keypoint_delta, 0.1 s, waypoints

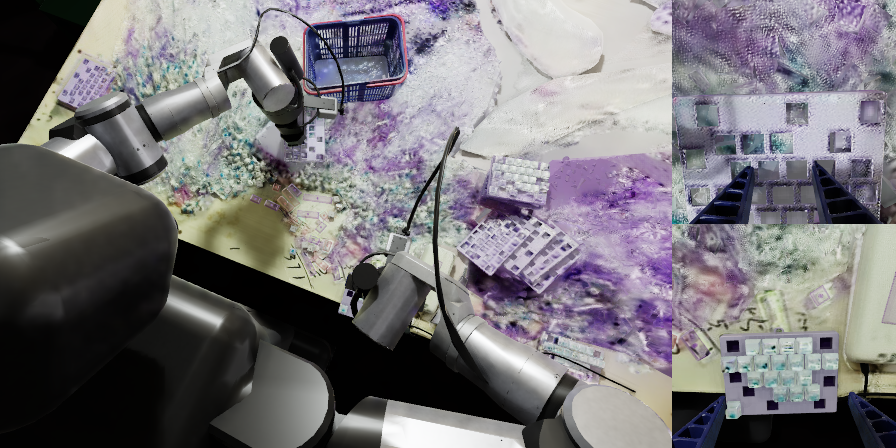R 94 810 45, 5 98 16, 95 0 -30, 86. L -83 887 429, 23 97 4, 2 4 -100, 41. Camera 925, 0 98 22, 100 0 0

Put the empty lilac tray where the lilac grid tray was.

R500500501497499502504499497 L501499500500501511500501489
